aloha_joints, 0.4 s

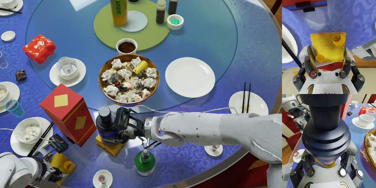R joints -152 86 121 -92 28 -14 -34, 475 142 144, 30 93 -21, 95 -31 -1, 86. L joints 1 -9 15 -107 10 -24 -52, 394 350 27, 23 -26 -94, -75 -66 0, 96. Camera 137 77 900, 51 -9 -85, -18 -98 0
[0.026, -0.152, 0.260, -1.873, 0.170, -0.416, -0.913, 0.76, -2.660, 1.494, 2.112, -1.609, 0.485, -0.237, -0.594, 0.68]

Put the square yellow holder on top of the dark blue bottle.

[0.026, -0.152, 0.260, -1.873, 0.170, -0.416, -0.913, 0.44, -2.653, 1.514, 2.123, -1.589, 0.507, -0.235, -0.569, 0.37]
